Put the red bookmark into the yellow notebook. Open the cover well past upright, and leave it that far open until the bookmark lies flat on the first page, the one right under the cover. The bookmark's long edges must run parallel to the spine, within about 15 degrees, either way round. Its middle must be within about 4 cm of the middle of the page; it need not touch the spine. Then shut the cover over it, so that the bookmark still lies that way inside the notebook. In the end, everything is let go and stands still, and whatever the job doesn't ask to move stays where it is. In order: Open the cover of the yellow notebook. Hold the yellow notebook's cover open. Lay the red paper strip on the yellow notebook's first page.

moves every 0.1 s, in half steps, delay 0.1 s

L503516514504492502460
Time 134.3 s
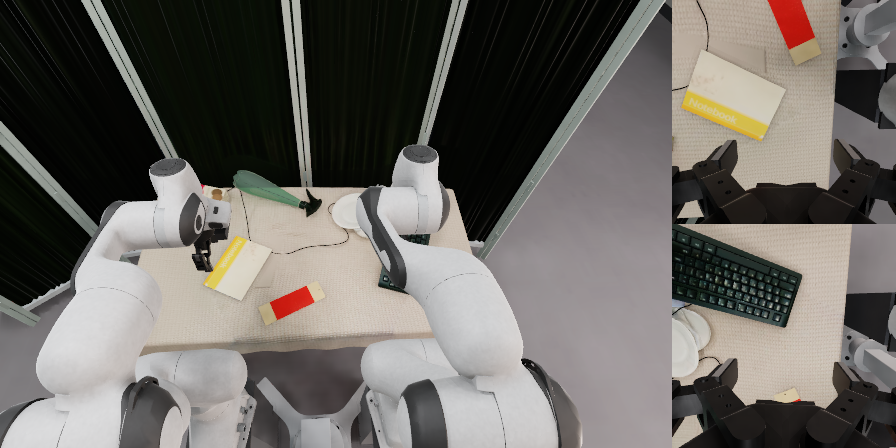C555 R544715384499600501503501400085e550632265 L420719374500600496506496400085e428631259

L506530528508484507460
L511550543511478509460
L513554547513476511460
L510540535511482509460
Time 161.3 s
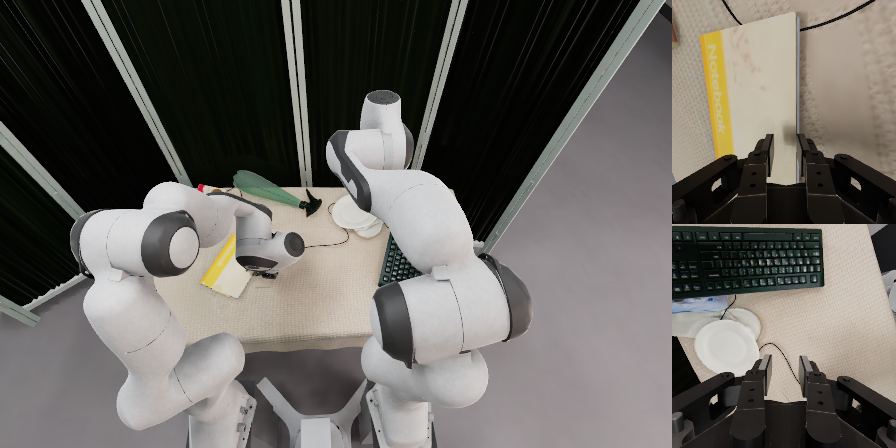C555 R527706416500600500462500407026e542624298 L433781395448583519577555468022e419634332

L526496496
L529476492
L531458490
L523462492
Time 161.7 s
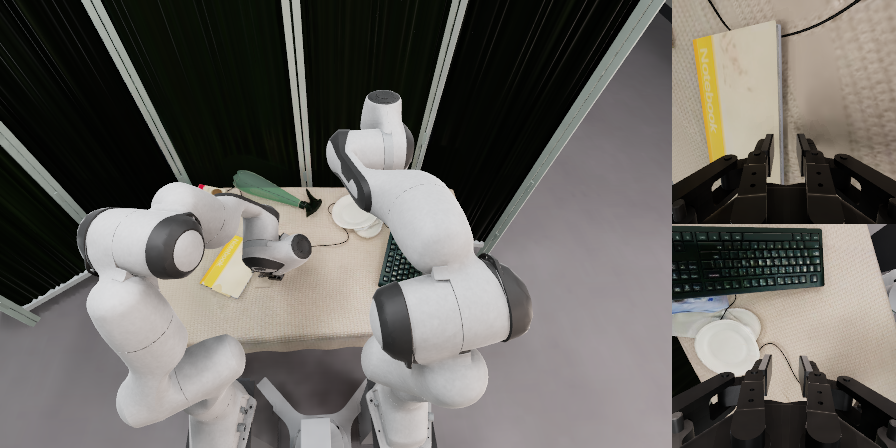C555 R527706416499600500462500407026e542624298 L440777394448583520577555468022e422633330

L513468493
L508476495
L510466499
L510468497
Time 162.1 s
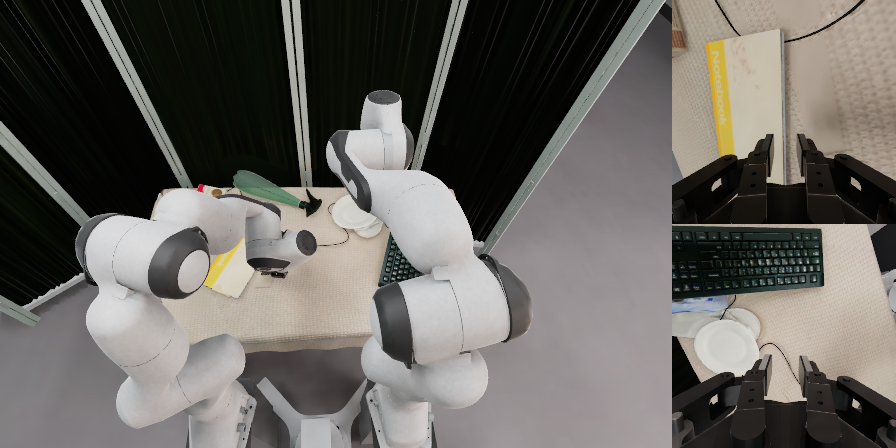C555 R527706416499600500462500407026e542624298 L442771393448583520577556468022e427629322

L506480494
L504486498
L504486500
L506486498
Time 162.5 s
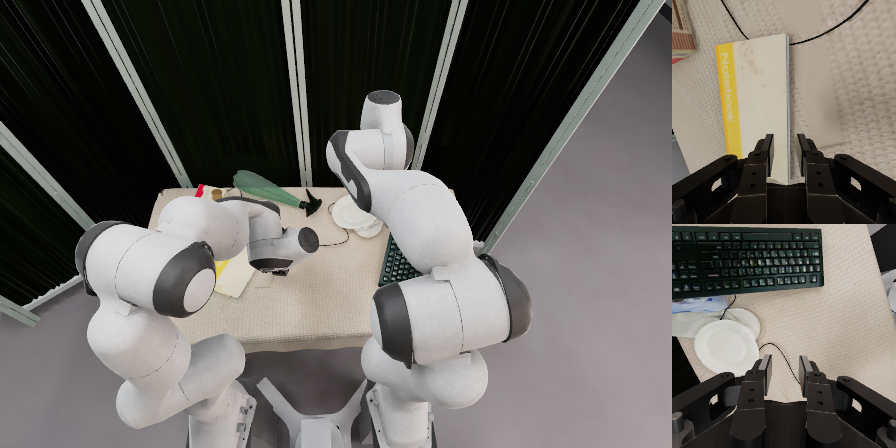C555 R527706416499600500462500407026e542624298 L443767392448583520577555468022e431627316

L506484498
L504486498
L502492500
hold
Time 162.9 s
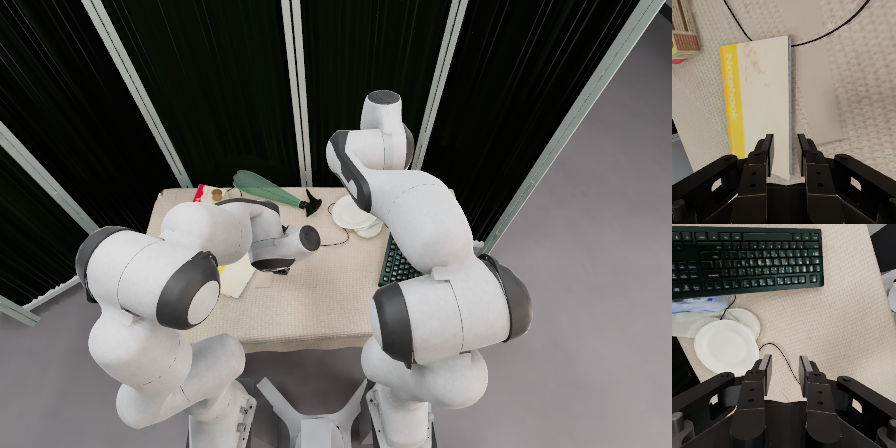C555 R527706416499600500462500407026e542624298 L444765392448583520577556468022e433626313

hold
hold
hold
hold
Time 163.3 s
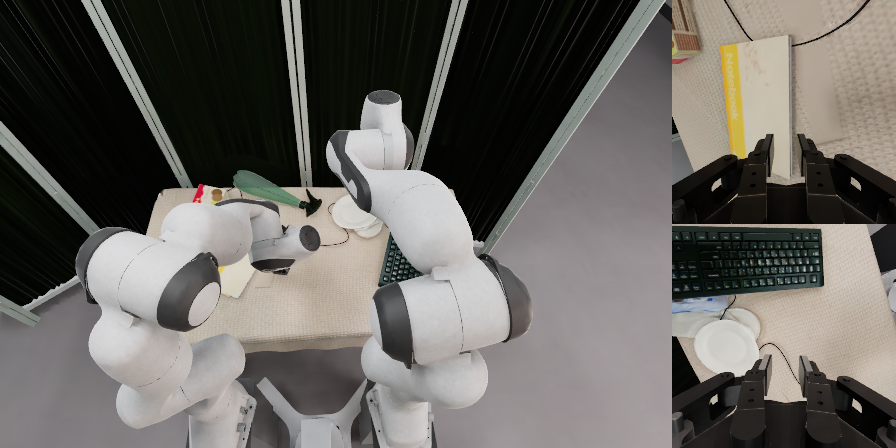C555 R527706416499600500462500407026e542624298 L444765392448583520577556468022e433626312

hold
hold
hold
hold
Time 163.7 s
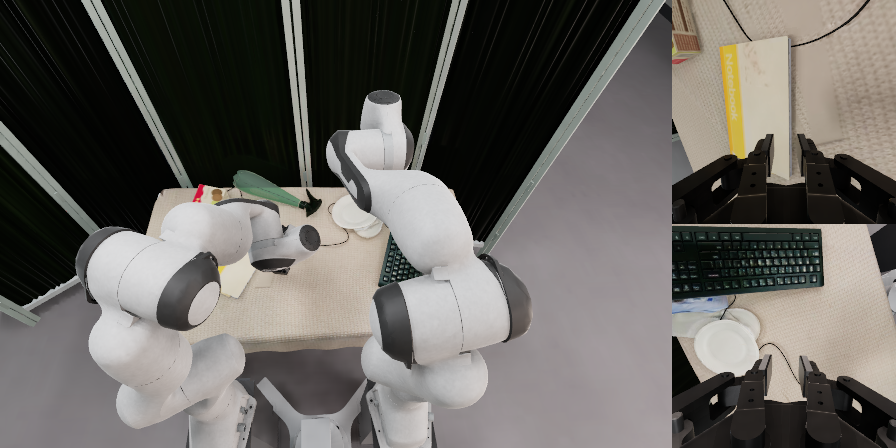C555 R527706416499600500462500407026e542624298 L444765392448583520577555468022e433626312

hold
hold
hold
hold
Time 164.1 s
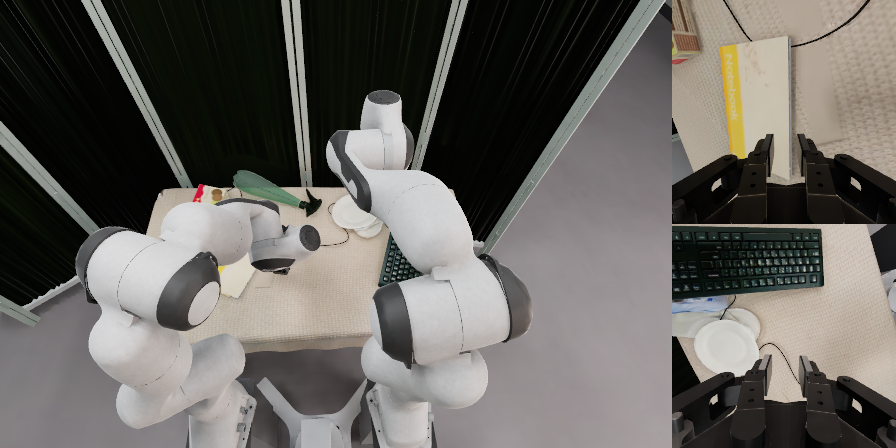C555 R527706416499600500462500407026e542624298 L444765392448583520577555468022e433626312

done
